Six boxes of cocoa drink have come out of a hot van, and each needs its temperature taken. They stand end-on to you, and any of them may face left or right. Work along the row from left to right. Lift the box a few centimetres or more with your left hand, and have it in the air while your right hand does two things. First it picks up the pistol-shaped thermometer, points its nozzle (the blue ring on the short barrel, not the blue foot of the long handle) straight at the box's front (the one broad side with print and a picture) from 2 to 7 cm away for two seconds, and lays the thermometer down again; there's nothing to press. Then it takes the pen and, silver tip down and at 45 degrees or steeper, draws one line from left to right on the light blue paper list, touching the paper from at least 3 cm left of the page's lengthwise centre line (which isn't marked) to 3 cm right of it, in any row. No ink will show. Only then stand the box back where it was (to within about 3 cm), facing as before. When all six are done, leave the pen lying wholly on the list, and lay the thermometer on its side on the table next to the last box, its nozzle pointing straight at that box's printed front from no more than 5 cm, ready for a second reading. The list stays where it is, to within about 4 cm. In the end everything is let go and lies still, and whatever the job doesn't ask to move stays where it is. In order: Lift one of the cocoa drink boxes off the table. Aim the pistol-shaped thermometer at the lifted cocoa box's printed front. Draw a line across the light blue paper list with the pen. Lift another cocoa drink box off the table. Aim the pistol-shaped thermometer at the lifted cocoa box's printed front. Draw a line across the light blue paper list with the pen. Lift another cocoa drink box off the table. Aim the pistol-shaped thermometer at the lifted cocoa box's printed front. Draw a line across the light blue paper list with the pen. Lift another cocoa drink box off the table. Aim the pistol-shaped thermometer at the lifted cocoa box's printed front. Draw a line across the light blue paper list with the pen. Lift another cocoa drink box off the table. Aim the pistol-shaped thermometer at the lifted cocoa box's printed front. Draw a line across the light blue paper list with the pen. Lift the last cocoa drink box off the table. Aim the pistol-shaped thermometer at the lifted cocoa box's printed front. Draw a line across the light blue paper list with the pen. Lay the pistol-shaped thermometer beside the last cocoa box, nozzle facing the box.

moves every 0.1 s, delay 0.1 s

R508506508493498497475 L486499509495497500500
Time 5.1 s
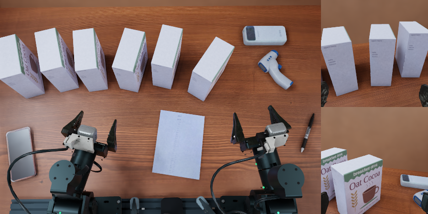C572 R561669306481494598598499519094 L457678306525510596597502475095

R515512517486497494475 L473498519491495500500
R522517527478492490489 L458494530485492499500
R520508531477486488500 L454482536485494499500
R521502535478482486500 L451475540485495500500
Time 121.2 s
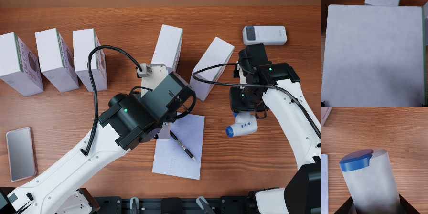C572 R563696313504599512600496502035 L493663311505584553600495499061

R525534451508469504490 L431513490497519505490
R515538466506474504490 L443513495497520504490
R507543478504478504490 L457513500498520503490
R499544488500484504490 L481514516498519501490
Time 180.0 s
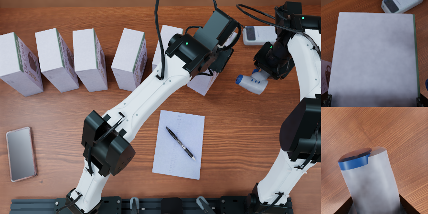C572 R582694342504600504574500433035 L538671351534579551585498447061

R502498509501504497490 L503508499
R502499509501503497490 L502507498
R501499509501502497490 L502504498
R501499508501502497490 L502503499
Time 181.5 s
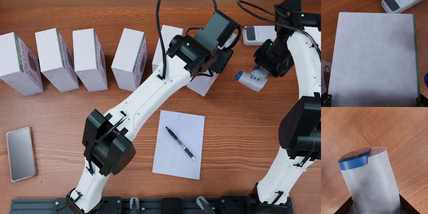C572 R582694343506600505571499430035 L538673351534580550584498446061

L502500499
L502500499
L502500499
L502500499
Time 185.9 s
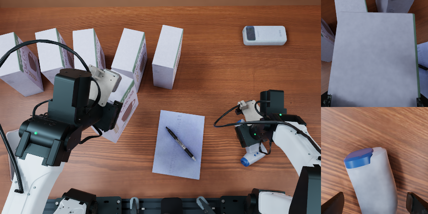C572 R572722300493599516595501532064 L468662311526580554590500456061

R497452499502498502500 L498497497
R497441511508498501500 L498497498
R485454502505495499481 L498497498
R474470490501493497481 L498497498
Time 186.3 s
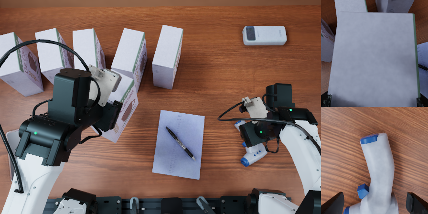C572 R571708298493599513594502533059 L468662311526580554590500456061

R458489476495491495491 L498497498
R449498469492492493500 L498497498
R442502470490493491500 L499497497
R439504475488494490500 L500498497
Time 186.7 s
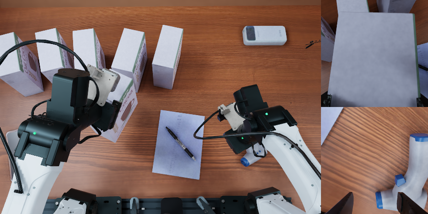C572 R555704290497600504586501550045 L468662311526580555590500457061

R437507484487495489500 L500499498
R435507490487495490500
R446506495490497492500
R456504497491498494500
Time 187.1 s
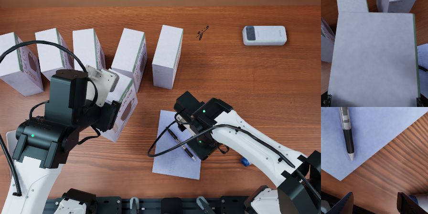C572 R533706285511599489578498563045 L468661311527579555590499457061

R476502496494501497500
R489502497497502500500
R498500495498502501500
R499500495498502501500
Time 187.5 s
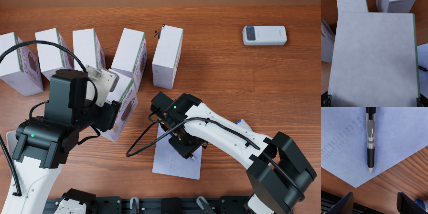C572 R524707286517597485577497564045 L468661311527579555590499457061

R499500496498501501500
R499500496498501501500
R499500496498501502500
R500500495497501501500
R500500495497501501500
R500500495
R500500496
R500500495
R500500496
R499518496497501502500
R498535496496501502500
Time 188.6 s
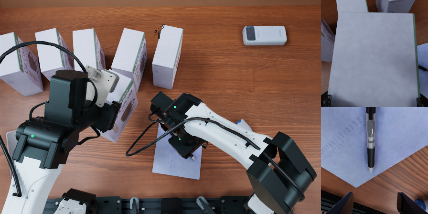C572 R524707286516598485577497564045 L468661311527579555590499457061

R501544492494502501500
R509545485490502498500
R509539484491502499500
R508536485491501500500
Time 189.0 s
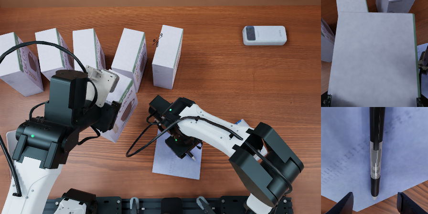C572 R521719287514598485577499563045 L468661311527579555590499457061

R509525485492501499460
R510515486493501499460
R509509486493501500478
R510509486493501500490
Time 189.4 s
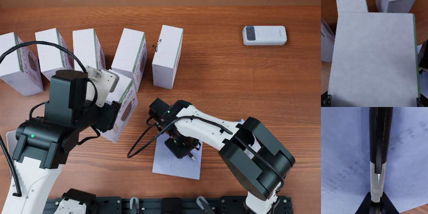C572 R521724287514598483578499563010 L468661311527579555590499457061

R509509486493501500491
R509509486493501500491
R508491487494501499491
R508473489495500499491
R503453494498498503491
R492437504504496509491
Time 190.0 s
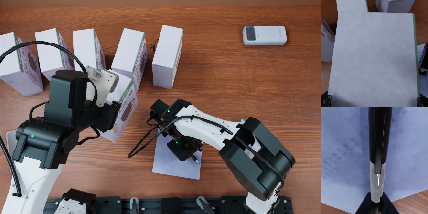C572 R525720283520596478578499563010 L468661311527579555590499457061

R484447507506489519491
R482467504506482526491
R483485497502476529491
R486494490499472529491
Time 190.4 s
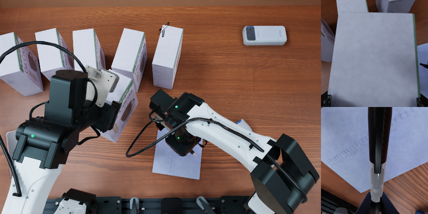C572 R519705287504599488570506571010 L468661311527579555590499457061

R490498485497470528491
R489498483497469529491
R488497483498468531491
R486496483498468532491
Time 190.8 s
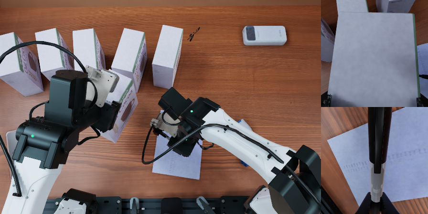C572 R513705287479597488546521587010 L468661311527579555590499457061

R486495482498468533491
R485495481499467534491
R485493480499467535491
R484492480500467535491
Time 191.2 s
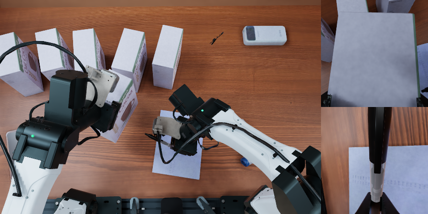C572 R508705286457588479512529595010 L468661311527579555590499457061

R483493480499468536491
R484496480499468536491
R485500481498469535491
R484500484499469537491
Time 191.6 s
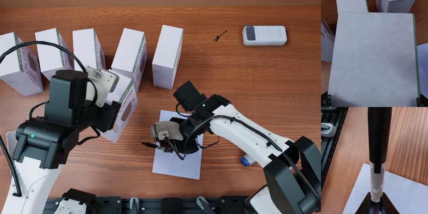C572 R502704283441572463474526593010 L468661311527579555590499457061

R484508492500477531491
R483513502502484526491
R489507503502492519491
R494498502501496513491
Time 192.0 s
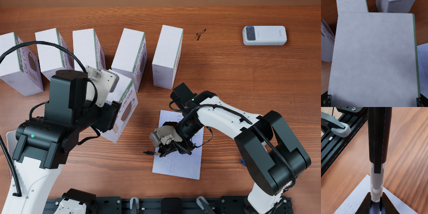C572 R498710281437557448449519584010 L468661311527579555590499457061

R497492500500499510491
R498492501500500508491
R499493500499500507491
R499493500499501506491
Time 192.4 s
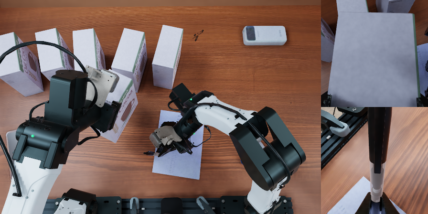C572 R497711281436555447446516582010 L468661311527579555590499457061

R499493500499501506491
R499493500498501506491
R500493500498501506491
R500493500498501506491
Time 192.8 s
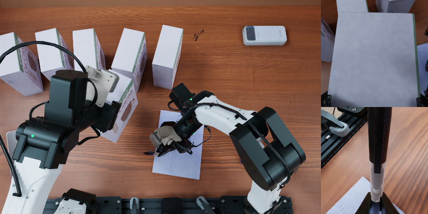C572 R496710281435555447445515582010 L468661311527579555590499457061

R499493500499501506491
R499494500499501506491
R500494499498501505491
R500493499498501505491
R500493499498501505491
R499502497497501506491
R499511495496500507491
R501518490494500507491
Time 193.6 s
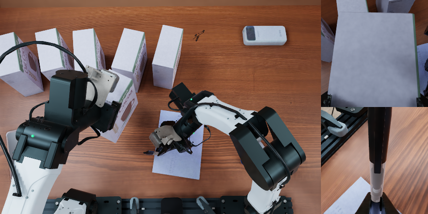C572 R496711282434555448445513583010 L468661311527579555590499457061

R503522485492500506491
R515513483494503506491
R528511482496506504491
R539511481498509501491
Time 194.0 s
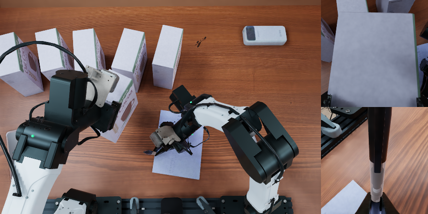C572 R494714282428546449446508584010 L468661311527579555590499457061

R545511482500510497491
R545511484500512496491
R544511486501512495491
R543511487501514495491
